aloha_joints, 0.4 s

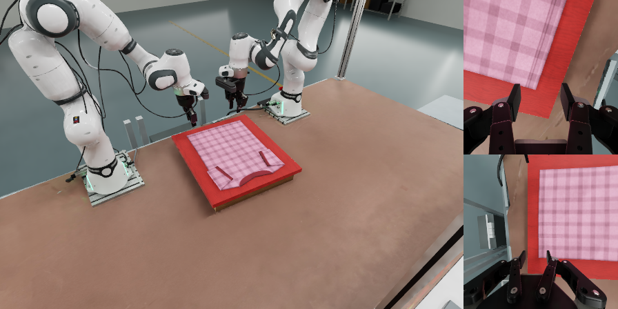R joints 77 -13 19 -156 13 152 1, -39 -96 158, -6 15 -99, 99 -12 -8, 53. L joints -104 -19 14 -160 7 145 -17, -11 136 163, 0 -8 -100, -98 -18 2, 49. Camera 962 -546 878, -63 43 -65, 56 83 0
[-1.810, -0.336, 0.245, -2.796, 0.120, 2.527, -0.300, 0.55, 1.338, -0.219, 0.332, -2.730, 0.232, 2.658, 0.016, 0.60]

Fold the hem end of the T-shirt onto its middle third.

[-1.810, -0.317, 0.245, -2.784, 0.121, 2.526, -0.301, 0.56, 1.336, -0.232, 0.333, -2.741, 0.229, 2.657, 0.017, 0.60]
